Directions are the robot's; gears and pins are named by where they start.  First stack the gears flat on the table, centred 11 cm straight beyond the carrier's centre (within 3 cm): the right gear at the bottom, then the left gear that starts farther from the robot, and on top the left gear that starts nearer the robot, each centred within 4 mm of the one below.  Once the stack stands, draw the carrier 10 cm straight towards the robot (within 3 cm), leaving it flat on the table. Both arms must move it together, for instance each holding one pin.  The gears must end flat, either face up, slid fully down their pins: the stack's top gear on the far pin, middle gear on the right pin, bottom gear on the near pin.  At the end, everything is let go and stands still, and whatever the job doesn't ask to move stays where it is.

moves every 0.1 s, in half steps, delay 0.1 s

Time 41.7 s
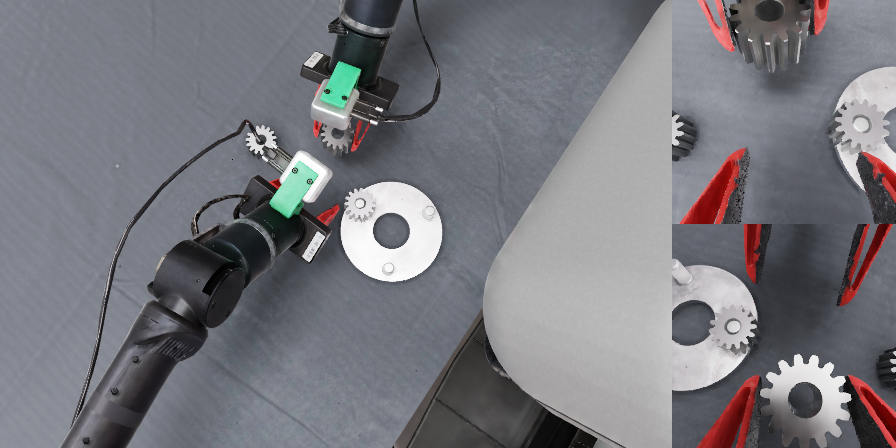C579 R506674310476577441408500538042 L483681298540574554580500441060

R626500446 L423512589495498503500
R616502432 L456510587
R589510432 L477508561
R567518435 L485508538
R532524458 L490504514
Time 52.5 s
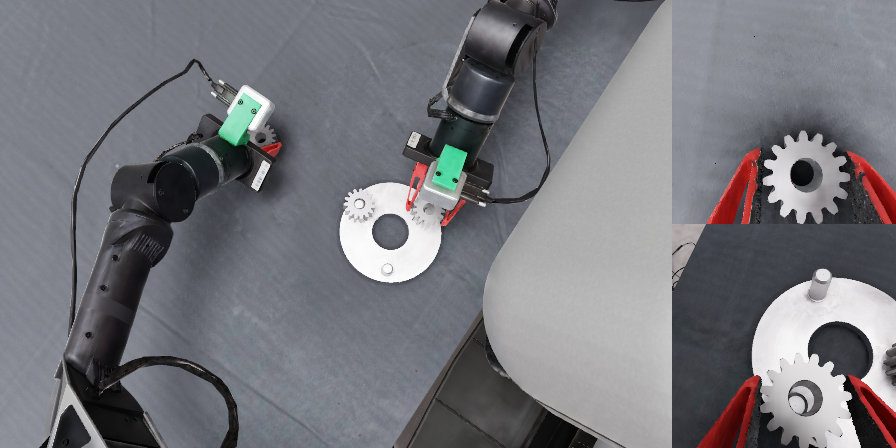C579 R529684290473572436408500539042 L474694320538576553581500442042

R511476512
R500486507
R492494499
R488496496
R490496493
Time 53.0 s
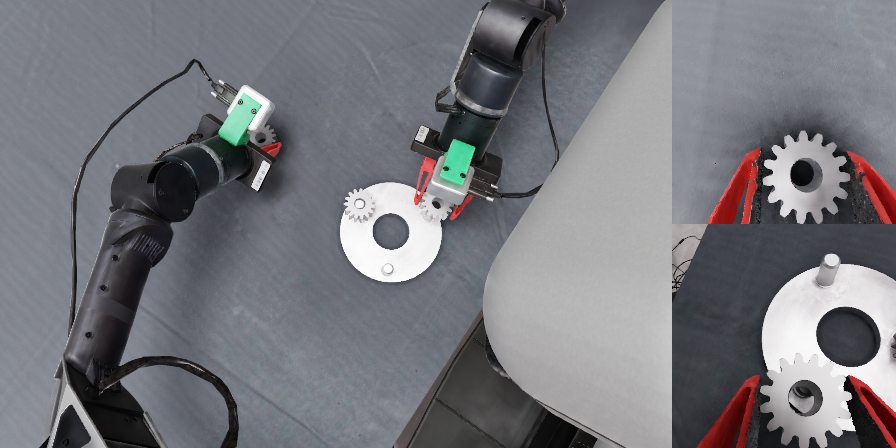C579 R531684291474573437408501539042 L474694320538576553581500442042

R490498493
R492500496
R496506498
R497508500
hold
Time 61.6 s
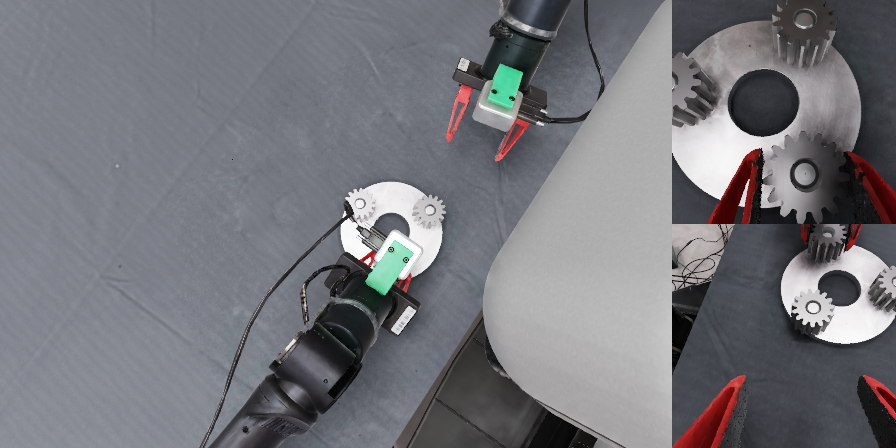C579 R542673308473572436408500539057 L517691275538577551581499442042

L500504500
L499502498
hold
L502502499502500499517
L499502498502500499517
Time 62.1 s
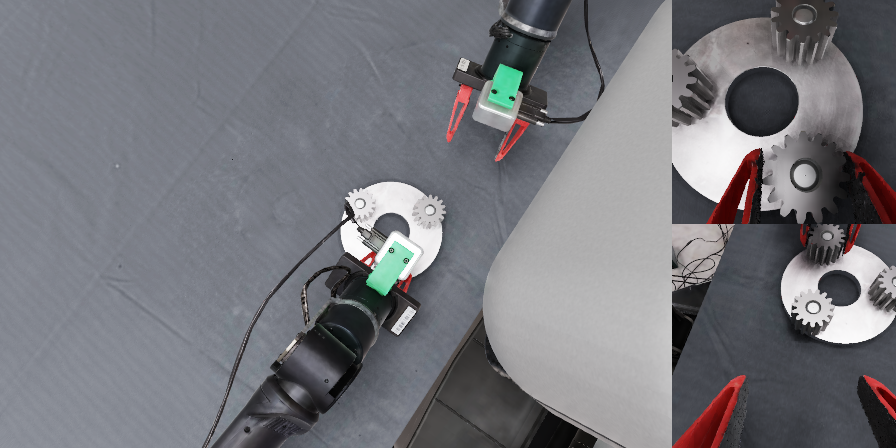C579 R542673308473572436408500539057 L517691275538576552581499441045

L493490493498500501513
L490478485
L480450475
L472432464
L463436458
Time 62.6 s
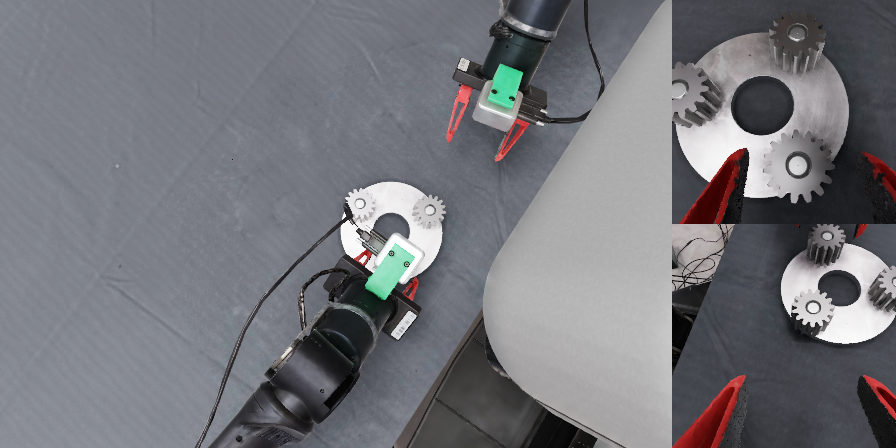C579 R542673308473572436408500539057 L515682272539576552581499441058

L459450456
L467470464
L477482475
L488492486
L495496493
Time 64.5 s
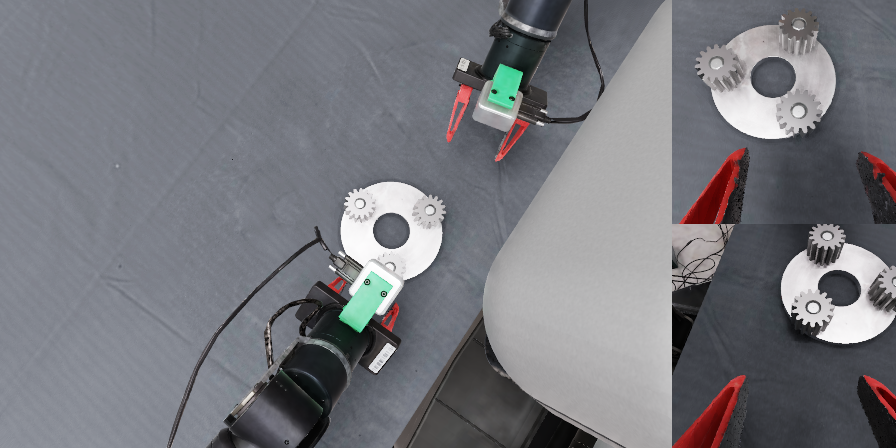C579 R542673308473572436408500539057 L509675265538577552581500441058

done
